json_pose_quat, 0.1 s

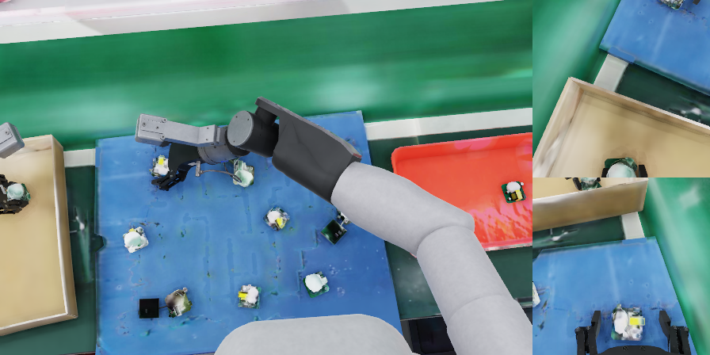R 480 208 36, 13 69 -71, 98 -18 0, 70. L 448 487 28, 14 -31 -94, -91 -42 0, 36. Camera 93 47 1085, 31 -3 -95, -10 -99 0
{"right": {"position": [0.480, 0.208, 0.036], "rotation": [0.244, -0.710, -0.592, -0.293], "gripper": 0.070}, "left": {"position": [0.448, 0.487, 0.028], "rotation": [0.096, 0.830, -0.530, 0.145], "gripper": 0.036}}

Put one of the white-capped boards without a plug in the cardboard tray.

{"right": {"position": [0.478, 0.208, 0.033], "rotation": [0.243, -0.712, -0.593, -0.288], "gripper": 0.029}, "left": {"position": [0.448, 0.487, 0.026], "rotation": [0.096, 0.829, -0.531, 0.145], "gripper": 0.054}}
